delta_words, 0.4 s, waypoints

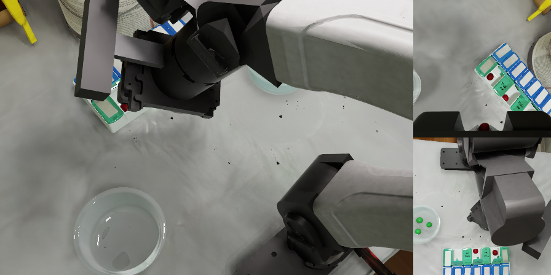R -30 472 284, -46 86 22, 4 -23 97, 13. Camera 558, 0 89 45, 100 0 0

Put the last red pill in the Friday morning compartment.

R right 12 up 2 away 60 tipnear 2 cw 32 tipleft 19 close 13
